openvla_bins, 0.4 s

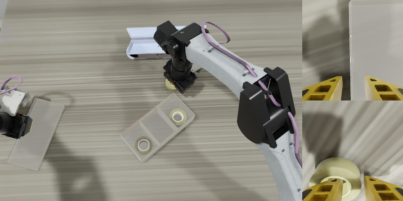R 86 -49 833, 1 40 92, 64 70 -31, 24. L -392 67 779, 8 7 99, 97 23 -9, 25. Camera 766, 0 -39 -92

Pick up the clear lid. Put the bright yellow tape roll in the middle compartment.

128 128 128 128 128 128 65 128 128 128 128 128 128 66
